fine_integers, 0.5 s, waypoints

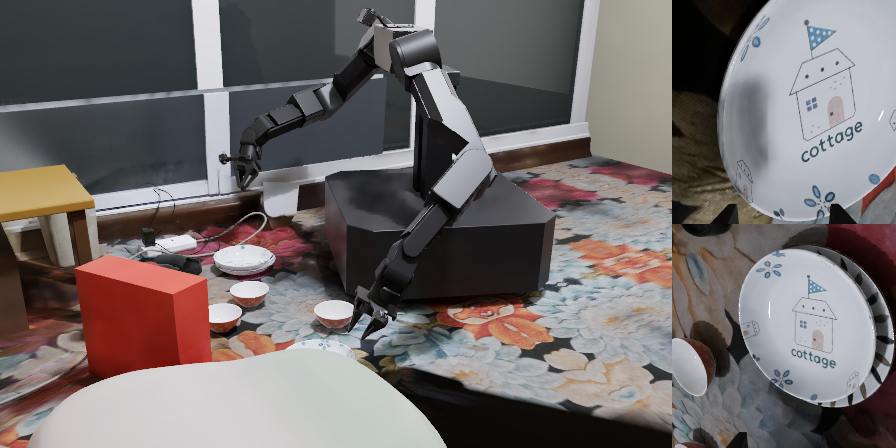R 583 -207 240, 26 53 -81, -34 -73 -59, 27. L 330 589 113, 49 -6 -87, 85 -16 50, 34. Base. Camera 576 1969 890, -13 -93 -34, -99 14 0
58296,-20717,23959,-24577,5514,-1912,2732,33049,58862,11350,20822,17452,4908,3357,0,0,0

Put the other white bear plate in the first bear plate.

58246,-20624,24001,-24547,5505,-1898,2842,34198,58831,4522,20731,17475,4911,3474,-20,-4,-4
